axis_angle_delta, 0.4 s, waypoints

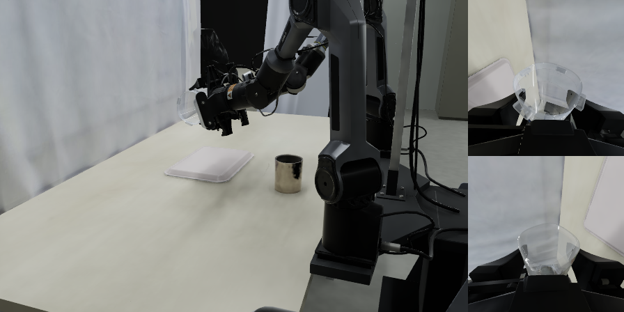R 402 -50 203, 92 30 -25, -26 0 -97, 73. L 398 31 208, 88 -39 -28, 29 -3 96, 79. Camera -68 944 425, 36 -87 -32, -93 -38 -1

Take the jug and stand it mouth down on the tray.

right position: 0.0 0.0 -0.2; rotation: -0.55 0.77 0.34 0.6; gripper: 4.8
left position: 0.0 0.0 0.0; rotation: 0.41 -0.87 -0.26 0.1; gripper: 5.6
